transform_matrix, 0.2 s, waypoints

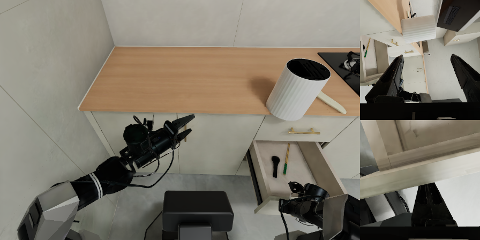R 165 -432 -75, 38 -12 -92, -28 -96 1, 0. L 291 -5 330, 61 -79 0, -11 -8 99, 74. Camera -64 20 753, 66 1 -75, 0 -100 -1
right matrix: 0.881 -0.278 0.383 0.165 -0.253 -0.961 -0.117 -0.432 0.400 0.006 -0.917 -0.075; gripper: 0.000
left matrix: 0.787 -0.111 0.608 0.291 0.602 -0.085 -0.794 -0.005 0.139 0.990 0.000 0.330; gripper: 0.074

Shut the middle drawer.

right matrix: 0.845 -0.253 0.472 0.210 -0.221 -0.968 -0.122 -0.434 0.488 -0.001 -0.873 -0.072
left matrix: 0.787 -0.111 0.607 0.291 0.601 -0.085 -0.794 -0.005 0.140 0.990 0.000 0.330; gripper: 0.075
